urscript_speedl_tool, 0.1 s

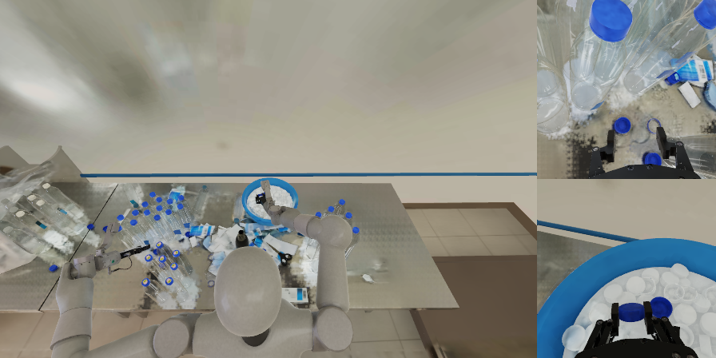R -29 1010 822, -33 44 84, 93 0 37, 28. L -586 1003 489, 29 70 65, 94 -35 -4, 50. Camera 1115, 1 72 69, 100 -2 0

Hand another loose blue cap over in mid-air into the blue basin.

speedl(in_tool([0.000, 0.000, 0.000, 0.00, 0.00, 0.00]), a=5) # right
rq_move(195) # right
speedl(in_tool([-0.001, 0.041, 0.158, 0.37, -0.25, 0.99]), a=5) # left
rq_move(70) # left
